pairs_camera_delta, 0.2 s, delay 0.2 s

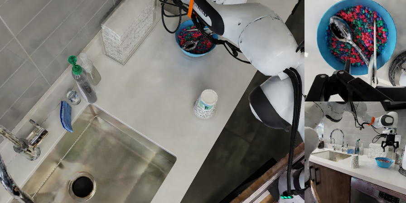R 196 -324 1132, 5 38 92, 19 -91 37, 88. Camera 1062, 0 -39 -92

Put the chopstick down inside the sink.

position x=-19 y=-4 z=+12 rotation rx=-2.5 ry=+6.5 rz=-3.7 grip=-1
